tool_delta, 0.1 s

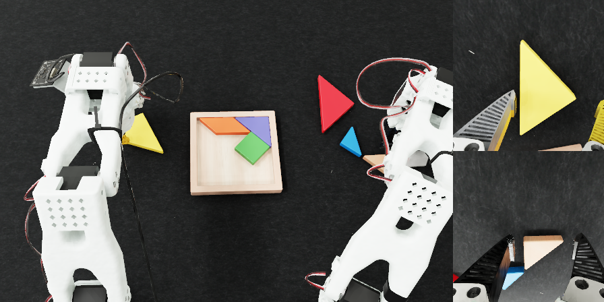R 240 524 242, -3 100 -3, 9 -3 -100, 41. L -116 513 278, -1 100 1, 29 0 96, 56. Camera 540, 3 90 43, 100 -3 0

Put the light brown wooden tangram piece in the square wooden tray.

R500502502499500500499 L500500500500500500501
